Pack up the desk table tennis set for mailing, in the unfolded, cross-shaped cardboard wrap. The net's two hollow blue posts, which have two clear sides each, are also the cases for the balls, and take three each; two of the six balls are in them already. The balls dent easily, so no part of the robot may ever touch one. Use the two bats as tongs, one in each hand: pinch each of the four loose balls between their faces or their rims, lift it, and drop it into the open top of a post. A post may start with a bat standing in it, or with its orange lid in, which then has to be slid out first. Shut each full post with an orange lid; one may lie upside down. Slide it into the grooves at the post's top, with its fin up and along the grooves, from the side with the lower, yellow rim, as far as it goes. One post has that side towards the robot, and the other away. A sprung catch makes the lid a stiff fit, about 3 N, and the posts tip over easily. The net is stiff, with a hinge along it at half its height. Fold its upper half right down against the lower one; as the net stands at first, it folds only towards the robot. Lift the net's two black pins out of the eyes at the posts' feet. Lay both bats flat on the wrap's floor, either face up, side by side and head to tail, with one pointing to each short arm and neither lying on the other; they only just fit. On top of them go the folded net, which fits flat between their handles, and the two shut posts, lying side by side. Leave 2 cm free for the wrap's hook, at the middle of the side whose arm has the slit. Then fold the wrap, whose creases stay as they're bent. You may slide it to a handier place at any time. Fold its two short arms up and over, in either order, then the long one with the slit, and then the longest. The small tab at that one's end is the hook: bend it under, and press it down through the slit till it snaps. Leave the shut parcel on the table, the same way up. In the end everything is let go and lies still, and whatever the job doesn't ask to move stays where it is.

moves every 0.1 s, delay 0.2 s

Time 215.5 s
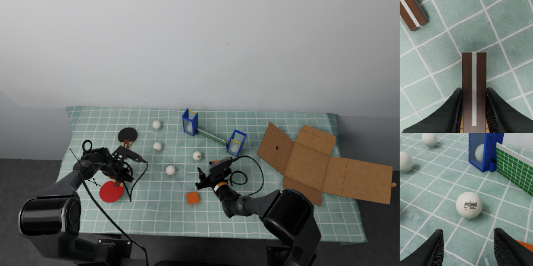C560 R506713332458550576588502548046 L427717323505599513587502451022

R492498493499492499500 L522492491501525498490
R492498493499492499500 L522492491501525498490
R491498493499491499500 L522493490501525498490
R491498494499491499500 L522493490501526498490
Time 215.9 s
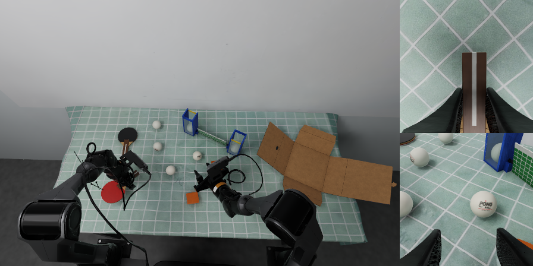C560 R503713330451551571583502556050 L433716320510599511571500429022

R491497494499491499500 L522493489501526498490
R490496494500492500500 L522493489500525498490
R489495494500492500500 L521493489500525497490
R489495494500492500500 L521493489501525497490
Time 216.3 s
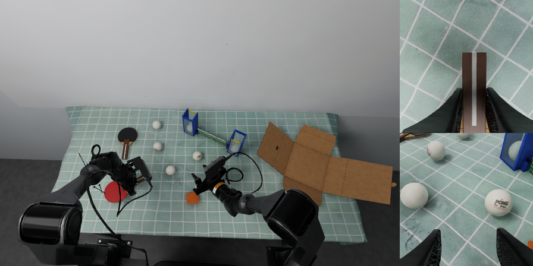C560 R500714327445553564577502564050 L439716316515599507549499413022

R489494494500492500500 L521493489501525497490
R489494494500492500500 L521494488501525497490
R489494494500492499500 L521494488501525497490
R489494494500492499500 L521494487501526496490
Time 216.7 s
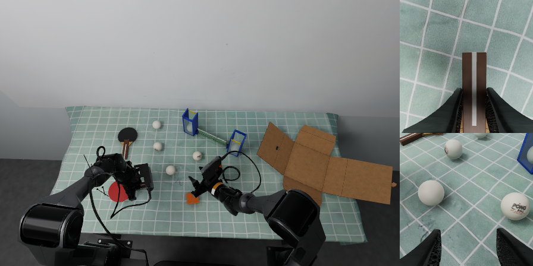C560 R496713325440554559571502571050 L444716312519598502524498403022

R490494494500492499500 L521493487501526496490
R491495494500493499500 L520493487501526496490
R492495495500494500500 L520495487501525496490
R493495496500495500500 L519498486501524496490
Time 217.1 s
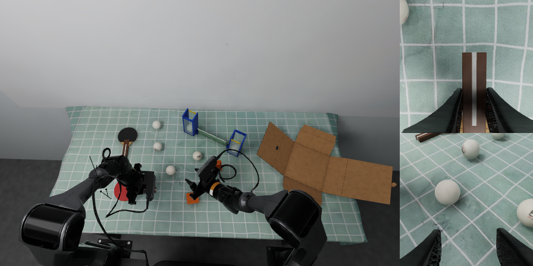C560 R493713322435556552564501577050 L450715308522597497496498400022

R495495498501496500500 L514497490500517497490
R497495500 L509501494500510498490
R498495502 L506505497500504499490
R499495502 L504507498
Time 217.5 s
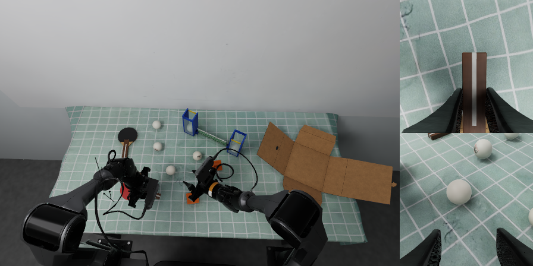C560 R491713320433557548559501581050 L454716305524597492473499404022

R499495502 L504507500
R499496501500499501500 L504506501501502499490
R498496501 L504506501
R498498500 L504507501
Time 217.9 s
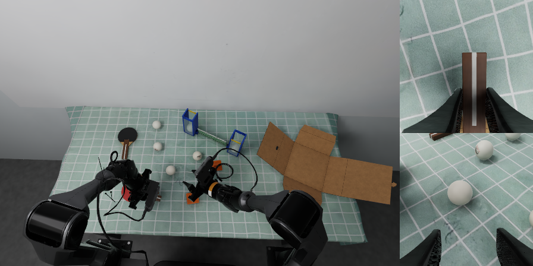C560 R491712320433556548558501581050 L454719304524597491472498404022

L504504501
L504501502
L504498502
L504498501
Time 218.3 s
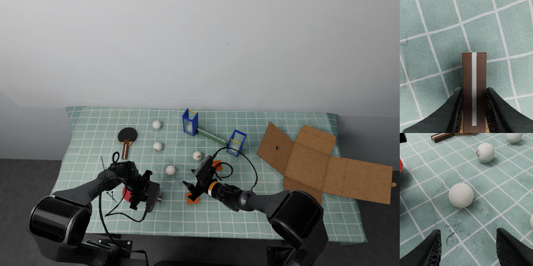C560 R490711320432556547558501582050 L454721303525597491471499404022

L504498501
L504497501
L503497501
L502498502
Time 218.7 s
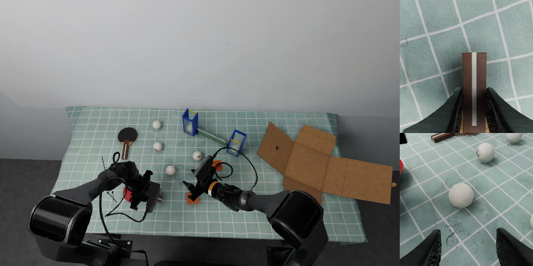C560 R490711320432556547558501582050 L455721303525597491471499404022

L501498502
L501498502
L501498502
L501498501
hold
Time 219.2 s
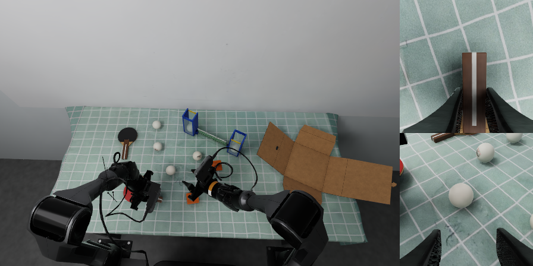C560 R490711320432556547558501582050 L455721303525596491471499404022

hold
hold
L500504501
L500507501500501499490
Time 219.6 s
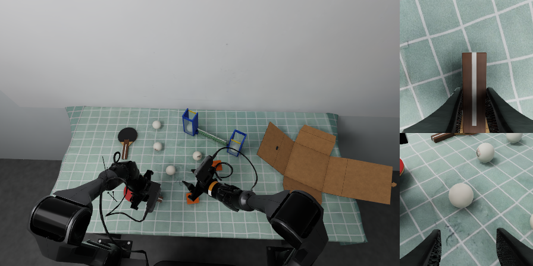C560 R490711320432556547558501582050 L455721304525596491470499404022

L500510501
L499512501
L498511501
L497511499
L497512498
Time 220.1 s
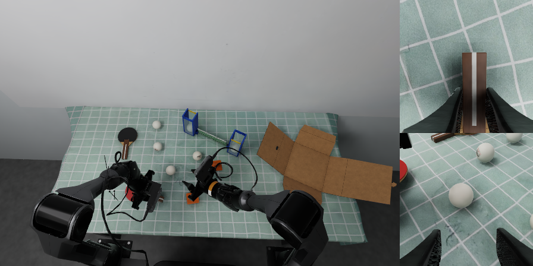C560 R490711320432556547558501582050 L456723304526596491469500405022

L497512497
L497509497
L496507496
L496506496
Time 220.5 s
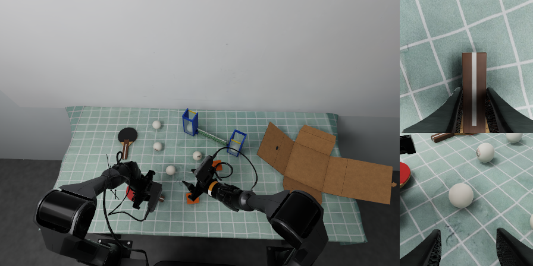C560 R490711320432556547558501582050 L456725305527596492469500405022

L496506496
L497505496
L497505496
L497504497
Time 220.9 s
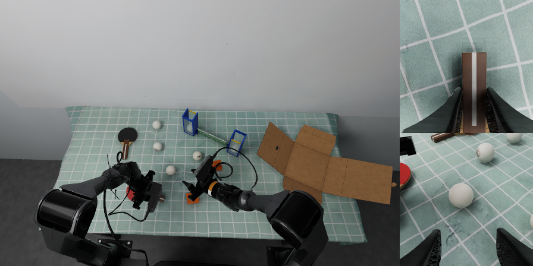C560 R490711320432556547558501582050 L456725305527596492469500405022

L498503498
hold
hold
hold
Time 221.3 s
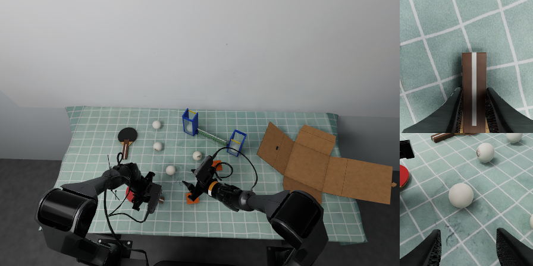C560 R490711320432556547558501582050 L456726304526596491469500405022

L499500500499500500521
L499500500499500500521
L499500500499500500517
hold
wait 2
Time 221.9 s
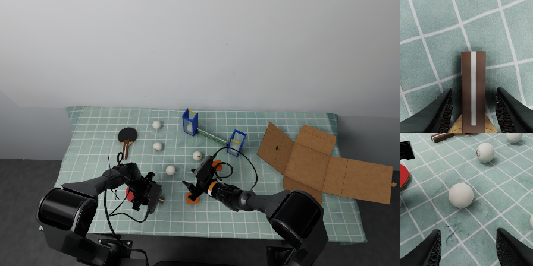C560 R490711320432556547558501582050 L456726304526596491469499405041

hold
L500484501501499500500
L500470503501498500500
L500472504
L497479512505491501500
L494486518508484502500
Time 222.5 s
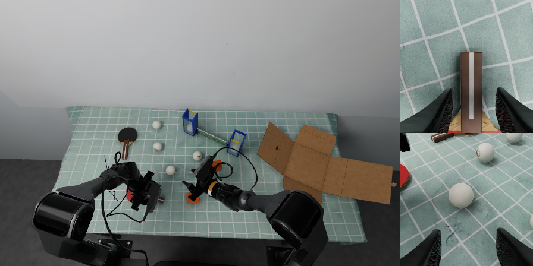C560 R490711320432556547558501582050 L456722303526596490470499405041

L492488524510478502500
L491489528511476502500
L491491529512475501500
L490492528512475501500
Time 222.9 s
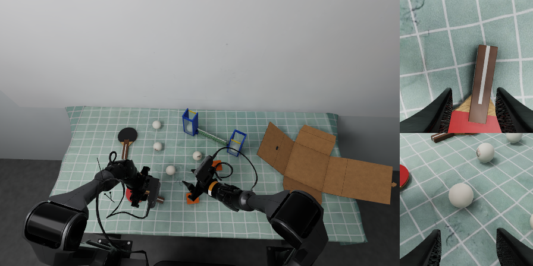C560 R490711320432556547558501582050 L454718308525597500486503401041

L489494528512475500500
L488496527512476500500
L488497528512476499500
L487498528512476499500
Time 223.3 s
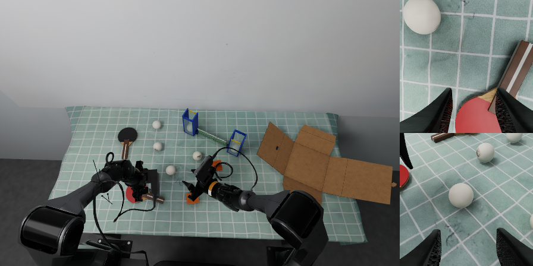C560 R490711320432556547558501582050 L452716315522596515512513402041

L487499528513476498500
L486501528512476498500
R495500498500498499500 L485502527512476497509
R490501496 L484502527512476496509
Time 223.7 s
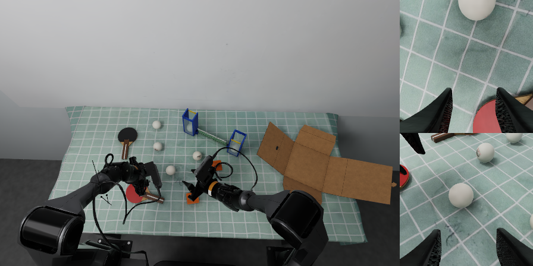C560 R490711320432556547558501582050 L449717323517593532537524410041

R483502493500496499500 L484502527513477495505
R478503490500494499500 L484501527513477494500
R475507488500493499500 L483499527513478492500
R473510486499492498500 L483498527513478491500
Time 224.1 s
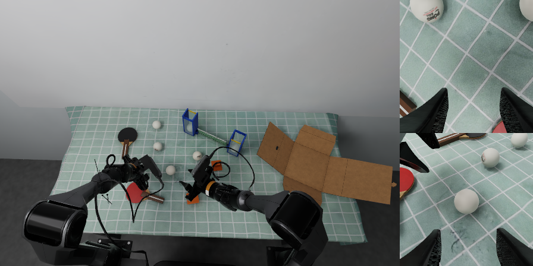C560 R486710320430555546556501583050 L444718331510589545559531426049

R472511484499492498500 L482496526514479490500
R471511483499492498500 L481495525514479489500
R471511483499492498500 L480494525514479487500
R471511483499492498500 L481493525514481487500
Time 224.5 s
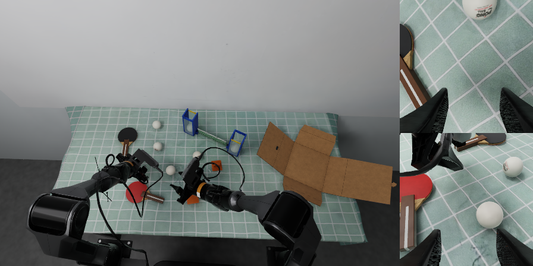C560 R477710316427555541549501587050 L439719339505582557578533446049

R472511483499492498500 L481492525514482486500
R472511483499492498500 L480491525514482486500
R473511483500492498500 L480491524514483485500
R475511484500493498500 L482491523514485485500
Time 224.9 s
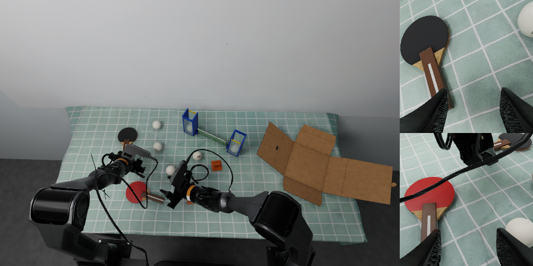C560 R467711312424555535542501591050 L432718346501574567591526469049

R482510487500495498500 L487491519511489488500
R486510489500496498500 L490490517510492490500
R489510491500496498500 L491490516510493491500
R490509492500497498500 L491489517510493492500
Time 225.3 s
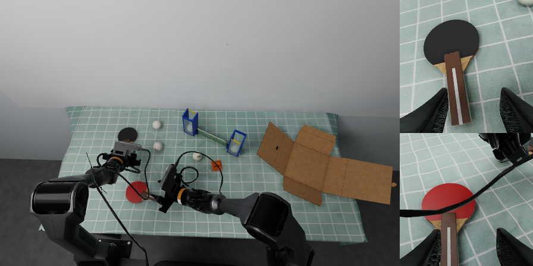C560 R460712308422555530536500593050 L426718351499568574598515488049

R492509493499497498500 L492489516510494493500
R494509494499498498500 L495489514509496494500
R495509495 L496489513508496494500
R495509494500498498500 L496489513508497494500
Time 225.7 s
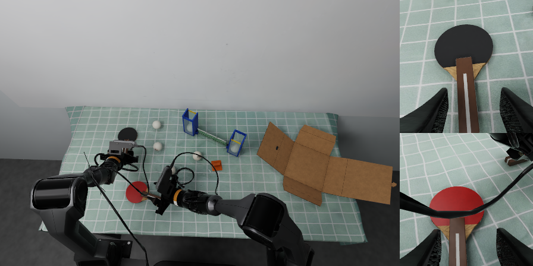C560 R456712307421555528534500594050 L423718354498564577600508497049

R495509494500497498500 L495489514508496494500
R495509495 L495489513508497495500
R497509496 L497489512507498496500
R499509496 L499490510506499498500
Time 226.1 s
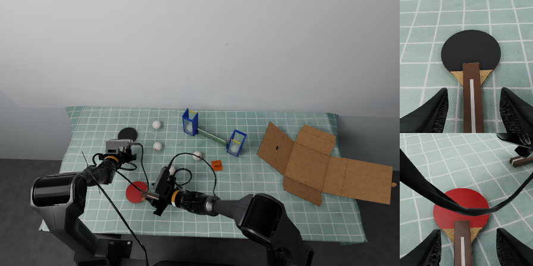C560 R454713306421555527532500595050 L421718356497561579600502502049

R500508497 L501490509505500499500
R500508497 L502490508505501499500
R500508497 L502490508505501499500
R500508497 L502490508505501499500
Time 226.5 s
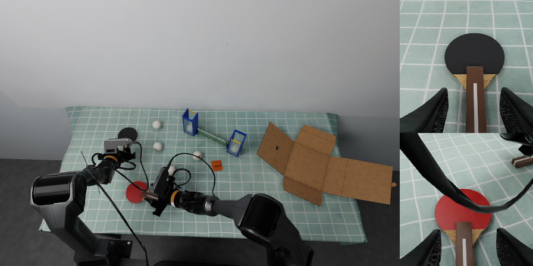C560 R454713305421555527532500595050 L420718356497560580600500504049

R500507498 L501492506504500500500
R500504499 L501495504
L501497502
hold
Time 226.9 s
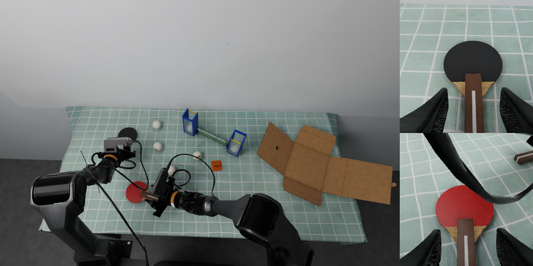C560 R454715305421556526531500595050 L420716358498558582600499503049

hold
hold
hold
hold
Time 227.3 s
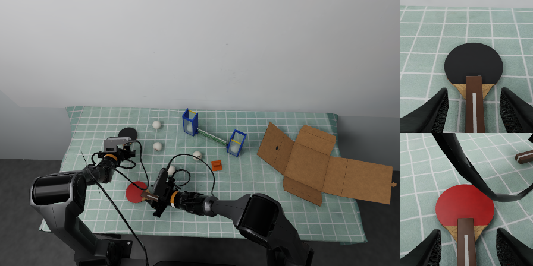C560 R454715305421556526531500595050 L420715358497557582600500504049

hold
hold
R501509499 L501511500
R501515499 L502519500
R500516499 L502521500
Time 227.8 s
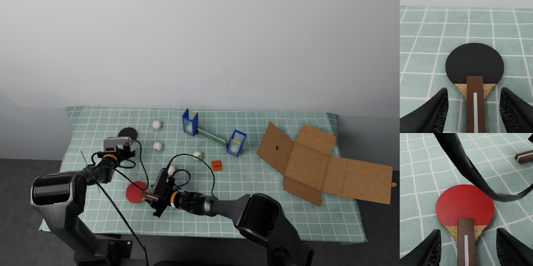C560 R454715305421556526531500595050 L420716358497557582600500504049

R500515499 L502522499
R501513499 L502520497
R501511500 L502519497
R501510500 L501516497
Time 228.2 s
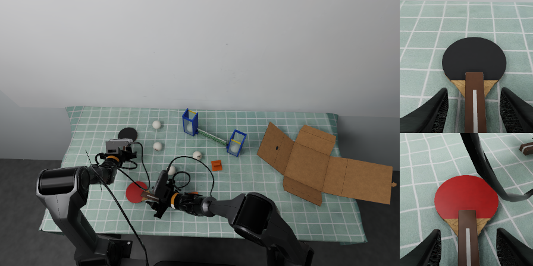C560 R454720304422557525530500595050 L420721359497556583600500504049

R501509500 L501512496
R501509500 L501508496
R501509500 L501506496
R501509500 L501506496
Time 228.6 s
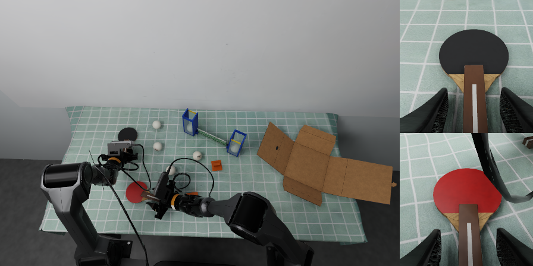C560 R454724304422557525530500595050 L420724359497556583600500504049

R501506500 L501506496
R501503500 L501506496
L501505496
L501504497
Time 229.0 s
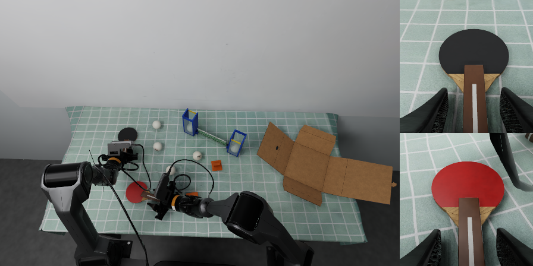C560 R454726304422557525530500595050 L420724359497556583600500504049

L501503497
R501501500500499501460 L500501498500500500460
R501501500500499500460 L500500499500500500460
R501500501499500500464 L500500500500500500464
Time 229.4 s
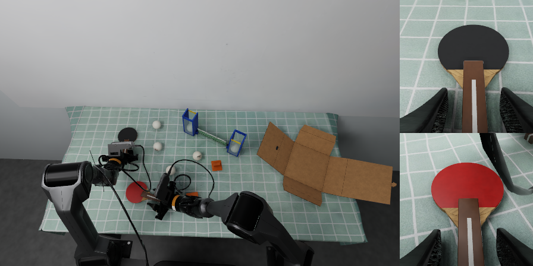C560 R454726304421556525531500595043 L420725359497557582600500504043

R501500500499500500480 L500500500500500500479
R501500500500500500480 L500500500500500500479
R501500500500500500480 L500500500500500500478
hold
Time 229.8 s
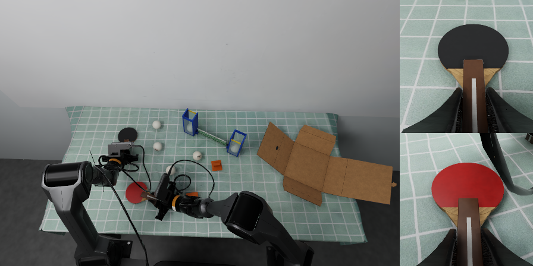C560 R454726304421556525530500595021 L420725358497556582600500504022

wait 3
R502485502498502500490 L500487499500499499490
R503469505496504501490 L501474499499498498490
R505465510491510502490 L503471497497494493490
R505464516488515505490 L505475496496490488490
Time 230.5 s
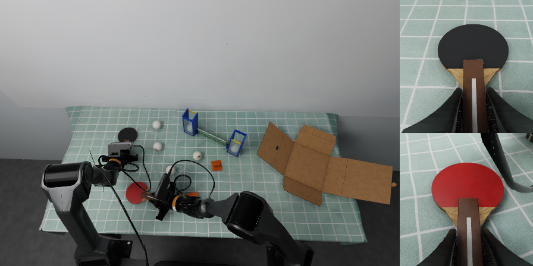C560 R454725303421557525531501595021 L420724358497557582600500504022

R507470518485519506490 L507482495495487485490
R508474519484520507490 L507484495495486484490
R508475519483520507490 L507484495496485484490
R508475518483520507490 L507483496496485484490
